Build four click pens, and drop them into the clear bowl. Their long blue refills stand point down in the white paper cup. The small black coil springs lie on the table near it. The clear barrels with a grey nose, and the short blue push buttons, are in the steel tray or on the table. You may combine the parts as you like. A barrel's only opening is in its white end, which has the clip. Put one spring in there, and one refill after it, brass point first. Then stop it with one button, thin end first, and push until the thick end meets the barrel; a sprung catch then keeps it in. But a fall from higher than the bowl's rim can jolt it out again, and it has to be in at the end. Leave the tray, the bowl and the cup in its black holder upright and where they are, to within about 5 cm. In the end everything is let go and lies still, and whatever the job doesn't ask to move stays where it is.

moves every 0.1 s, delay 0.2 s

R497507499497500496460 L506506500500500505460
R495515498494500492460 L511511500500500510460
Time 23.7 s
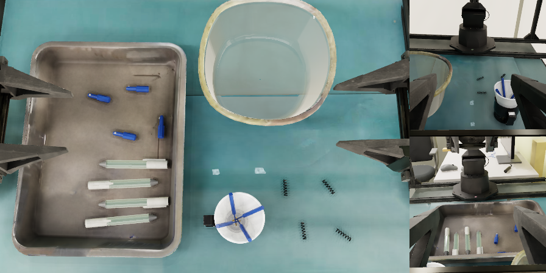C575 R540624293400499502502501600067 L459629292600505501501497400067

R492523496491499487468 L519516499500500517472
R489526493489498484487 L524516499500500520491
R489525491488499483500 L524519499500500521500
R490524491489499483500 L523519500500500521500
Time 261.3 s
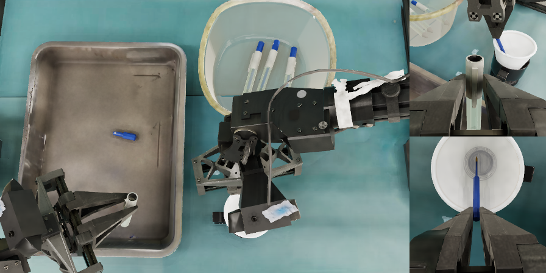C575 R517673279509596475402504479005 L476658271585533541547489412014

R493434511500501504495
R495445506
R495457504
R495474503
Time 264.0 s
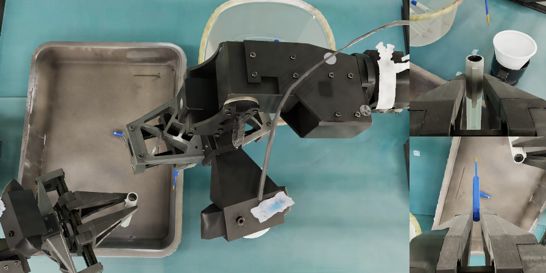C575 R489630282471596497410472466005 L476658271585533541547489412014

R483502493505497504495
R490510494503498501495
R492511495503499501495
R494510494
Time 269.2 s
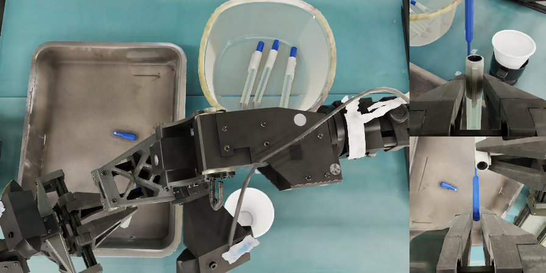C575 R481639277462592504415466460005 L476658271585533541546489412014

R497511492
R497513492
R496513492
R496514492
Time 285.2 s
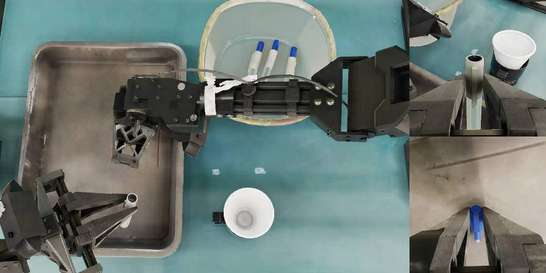C575 R467700309482598504479500402010 L476658271585533541546489412014

R502493497
R501480497
R501468498
R497464499
R494463500500500504490
R493467501501500505490
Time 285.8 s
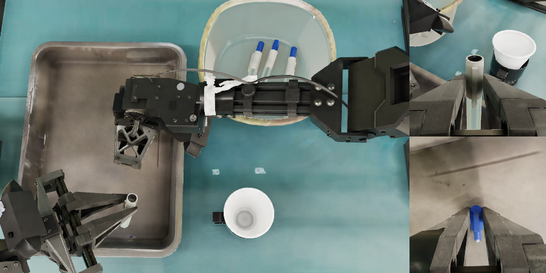C575 R469698308487599503479500402010 L476658271585533541546489412014

R493471501501500505490
R492475501501499505490
R492476501501499505490
R493477501501500505490
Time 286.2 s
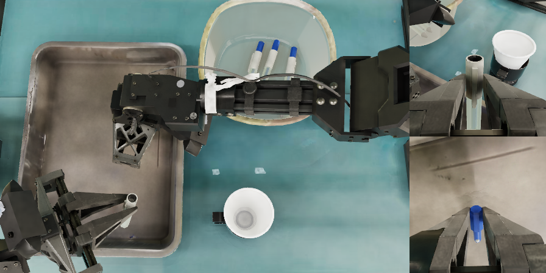C575 R469696308487599503479500402010 L476658271585533541546489412014

R493477501501500505490
R494481500500500504490
R496489500
R499495501
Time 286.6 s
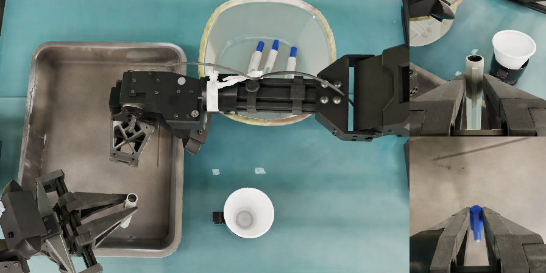C575 R468691308484599503479500402010 L476658271585533541546489412014

R500498501
hold
hold
hold
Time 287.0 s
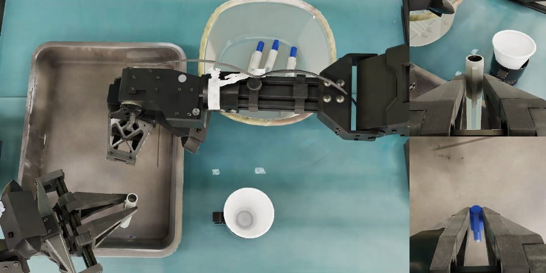C575 R467690308483598503479500402010 L476658271585533541546489412014

R500496501500505501490
R500493501500510503490
R501489501500516504490
R502489500500519504490
R502490497499521504490
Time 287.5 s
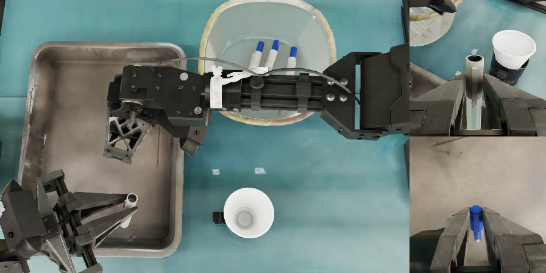C575 R467686309479598506465498406010 L476658271585533541546489412014

R502490497499521504490
R502489499499521505490
R503489498499520506490
R503490499498520506490
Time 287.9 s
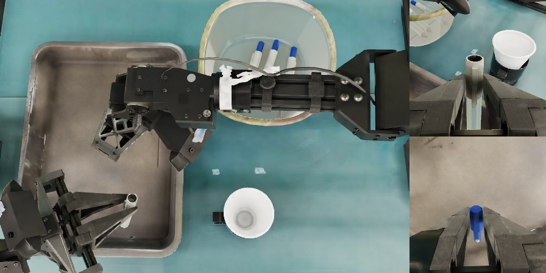C575 R466681308475596510444494417010 L476658271585533541546489412014

R502490499498521506490
R502491499497521506490
R502490498497520506490
R502489499497520507490
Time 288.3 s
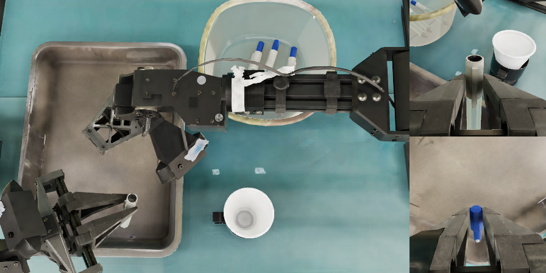C575 R466674309469594515423484438010 L476658271585533541546489412014

R502490498497520507490
R502490498497520507490
R502491498497519507490
R502491499496519507490
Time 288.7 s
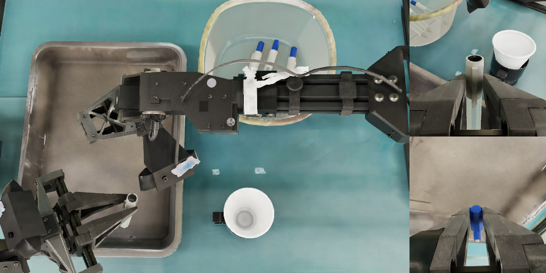C575 R466668308464591520412474461010 L476658271585533541546489412014

R502491499496519508490
R502490499496519509490
R501490498496519509490
R501490497495519509490
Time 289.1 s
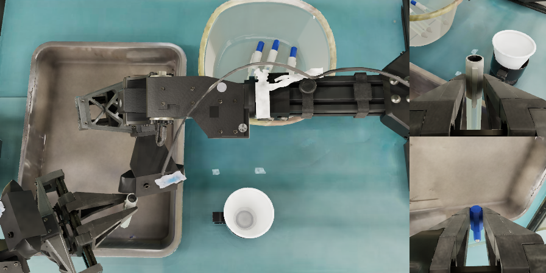C575 R467662309459588525409462486010 L476658271585533541546489412014

R502492496495519509490
R503492495495518509490
R502491494495518510490
R503492493495517511490
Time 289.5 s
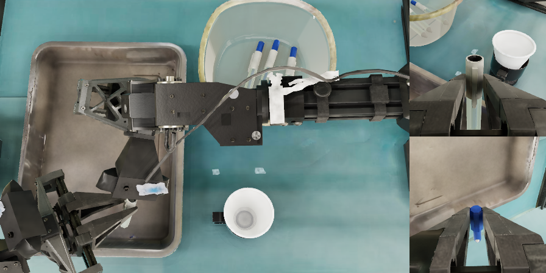C575 R467656308455584530414450511010 L476658271585533541546489412014

R503491492494517511490
R503492491494517511490
R503492491494517511490
R504493489494516512490
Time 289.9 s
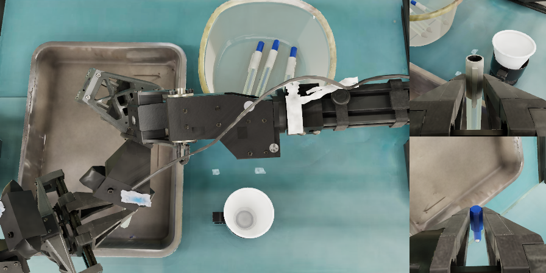C575 R468651306450580534426441531010 L476658271585533541546489412014

R504493488495516512490
R504493487495516512490
R505493486494515513490
R505494485494514513490
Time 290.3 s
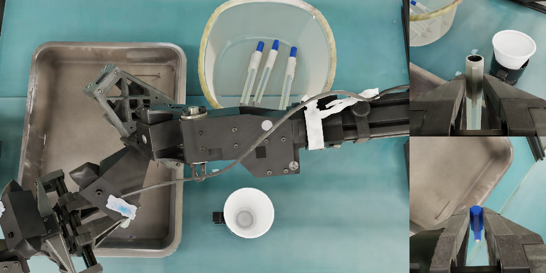C575 R469646301445573540448433553010 L476658271585533541546489412014

R505493486494514513490
R505494486494514513490
R505494486493514514490
R506495486493514514490
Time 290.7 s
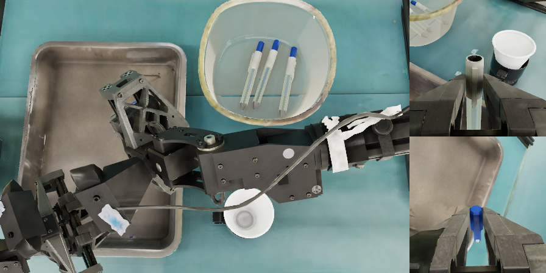C575 R471641297440567543470431566010 L476658271585533541546489412014

R506495486493513514490
R505494486493513514490
R505495487493513514490
R505496486493512514490
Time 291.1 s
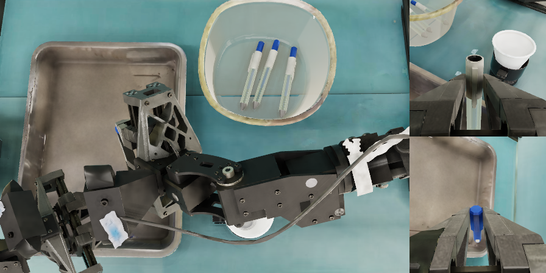C575 R473636292436560548496436577010 L476658271585533541546489412014

R505496487493512514490
R504495487493511514490
R504496487492511514490
R504496487492511515490
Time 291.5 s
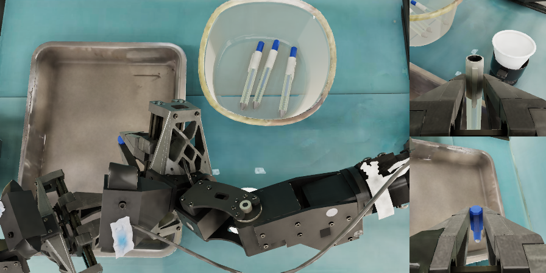C575 R475631287433553552521447582010 L476658271585533541546489412014

R505496488492510515490
R504496488492510515490
R504496488492509515490
R503498488492509515490
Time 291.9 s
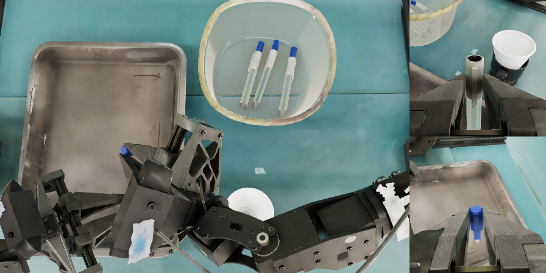C575 R477626282430545555545468584010 L476658271585533541546489412014

R503499489492509516490
R502504490492509516490
R502507491493508516490
R501513493494507516490
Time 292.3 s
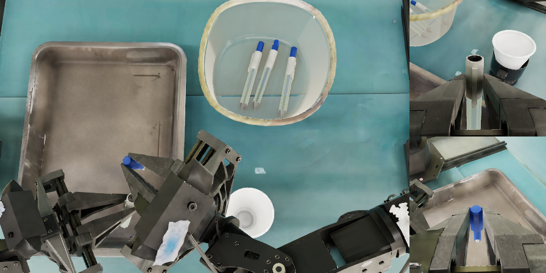C575 R478623278427537558559492580010 L476658271585533541546489412014

R500519494494507516490
R499526496494506517490
R498534496495505516490
R496538497497504514490
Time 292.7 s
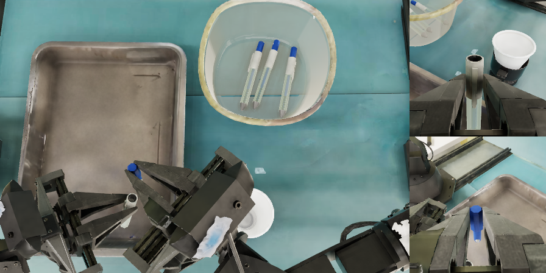C575 R479624277425527561566519573010 L476658271585533541546489412014

R496537497499503511490
R496534497500502508490
R497529497502501504490
R497526497503500501490
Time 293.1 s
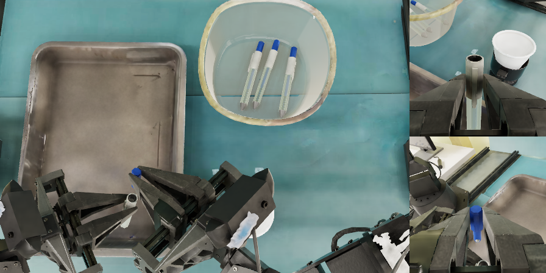C575 R479631277424518563565536567010 L476658271585533541546489412014

R497525497504500499490
R496526496504500498490
R496526495503500498490
R496526496503500498490
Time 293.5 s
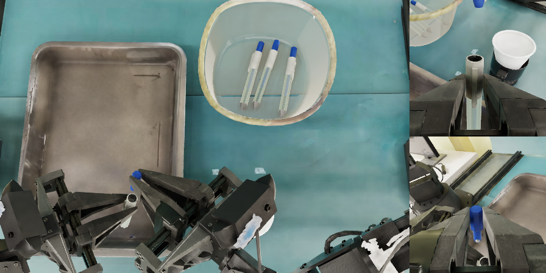C575 R478633277424516563564538567010 L476658271585533541546489412014

R497523496503499498490
R497520497504499498490
R498519497504499497490
R498518497504499497490
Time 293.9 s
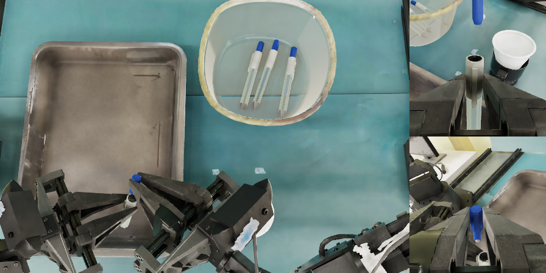C575 R478636276424516563564540566010 L476658271585533541546489412014

R498518497504499497490
R498518498504500497490
R499518497504500497490
R500513499502500497490
R500508499
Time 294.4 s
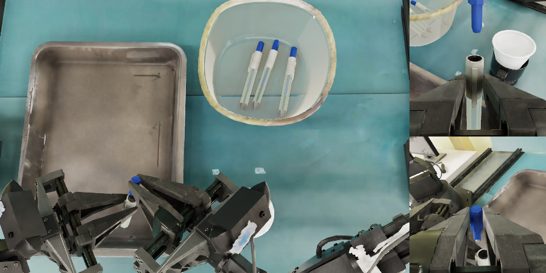C575 R478638276425516564564537567010 L476658271585533541546489412014

R500504500
R499503500
hold
hold
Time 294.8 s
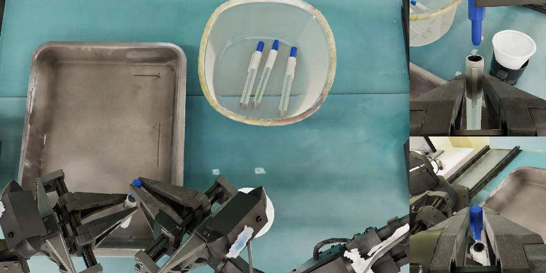C575 R478640276425516564565536567010 L476658271585533541546489412014

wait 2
R500500500
R500502500
R499503500
R499505499
R499505499
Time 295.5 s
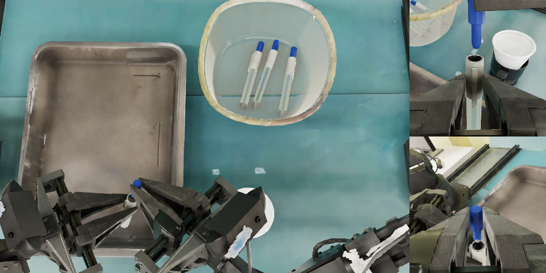C575 R477641276425517564565535567010 L476658271585533541546489412014

R499504499
R498503499
R498502498
R499503498
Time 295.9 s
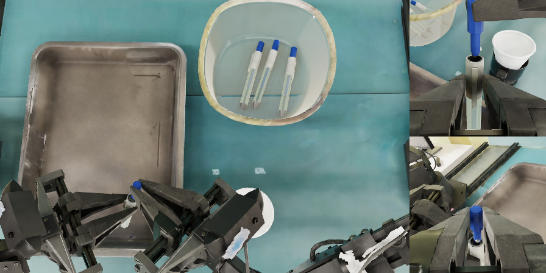C575 R477643275425517564565535567010 L476658271585533541546489412014

R499503498
R498505497
R498509497
R498511497
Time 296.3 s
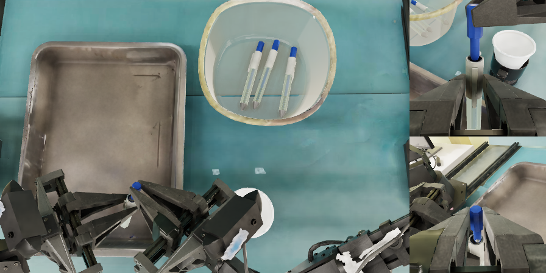C575 R477644275425516564565535568010 L476658271585534541546489412014

R498512495
R498514495 L501498500
R498514495
R498512495
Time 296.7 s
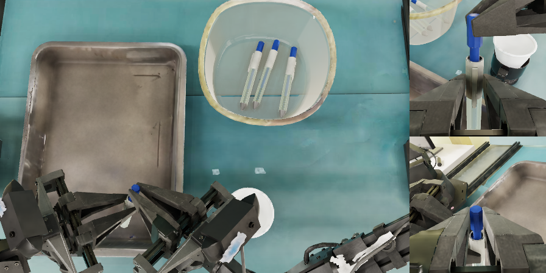C575 R476647275425516564565535568010 L476658271585534541546489412014

R498511495
R498510495
R499506497 L500498500
R500503498 L501498500
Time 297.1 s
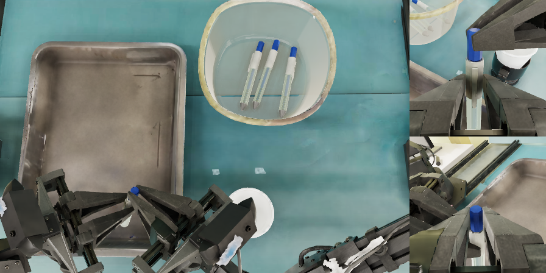C575 R476648274425515564565535567010 L476658271585534541547489412014

R500500499 L501498500
R500498500
hold
hold
hold
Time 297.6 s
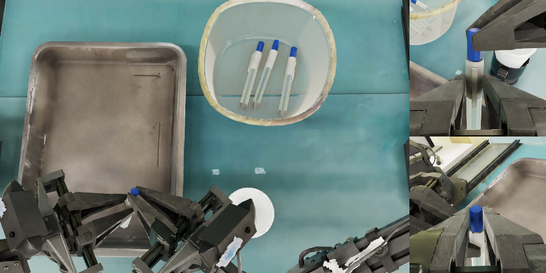C575 R476648274425515564565535568010 L476658271585534541546489412014

hold
L500500501500500500518
L500500501500500500518
L499500500500500500515
R500496501 L498503500
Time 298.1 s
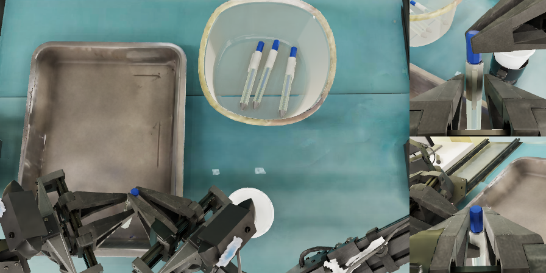C575 R476649274425517564565535567010 L476657271586532540546490412030

R500496501 L498503500
R500496501 L498503500
R500496501 L499502500
R500496501 L494500497
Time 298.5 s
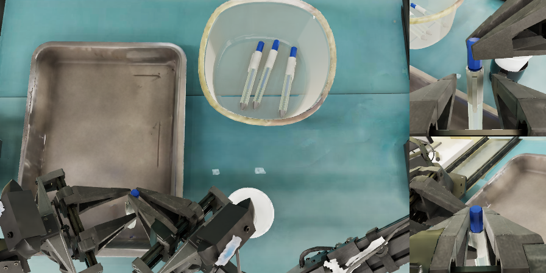C575 R476649274425517564565535567010 L476657271585533541546489412031

R500497501 L489497494
R500497500 L476492492
R500497500 L466490491500500500500
R500498501 L470492492
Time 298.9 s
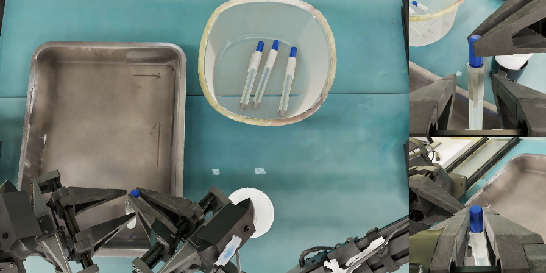C575 R476649274425517564565535567010 L471655269585533541547488412031

R503498506500500499490 L468492497
R506498511499500497490 L464492501
R507499513500499496490 L464492501
R513503524498500492490 L465493501
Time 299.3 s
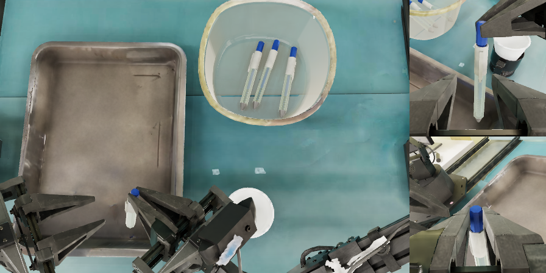C575 R476647274424517563565535568010 L461651268585533541547487413031

R518505533496501488490 L466493503
R520503537495501488490 L467494502
R521504539493502489490 L475496502
R522506538492502490490 L483498502503501501500
